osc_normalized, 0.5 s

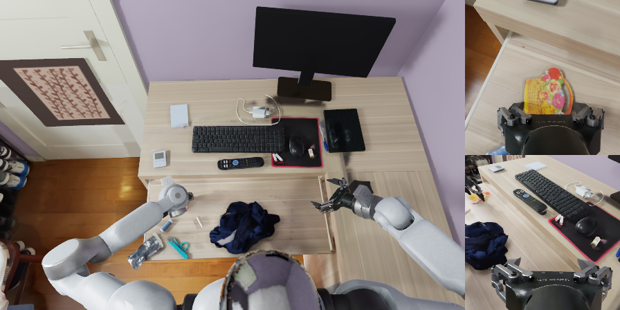R 409 -268 190, 54 50 -68, 73 -68 8, 102. L 449 269 5, 30 11 -95, 35 -94 0, 89. Camera -9 42 1314, 46 0 -89, -4 -100 -1

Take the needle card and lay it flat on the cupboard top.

[-0.019, 0.147, 0.006, -0.060, 0.034, 0.258, -1.00, -0.070, -0.103, 0.252, -0.014, -0.014, -0.119, -0.64]
